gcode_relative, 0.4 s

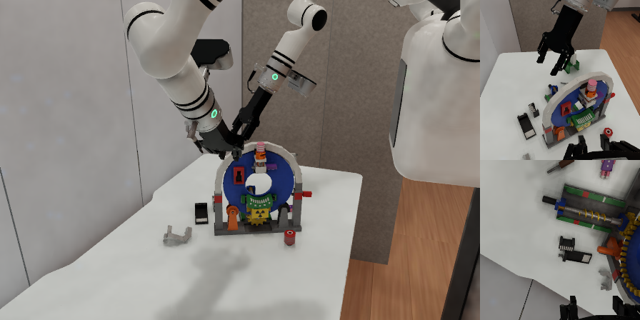R 431 -84 224, 46 25 -85, -61 79 -10, 51. L 370 127 258, -2 -70 -71, -100 1 1, 25. Camera 117 763 515, 32 -88 -37, -94 -34 0

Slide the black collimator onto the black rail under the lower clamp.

T1 G91 G1 X10.5 Y-11.3 Z-42.3 A4.1 B-2.8 C-2.4 S51.2
T2 G91 G1 X0.0 Y0.0 Z0.0 A0.0 B0.0 C0.0 S23.7
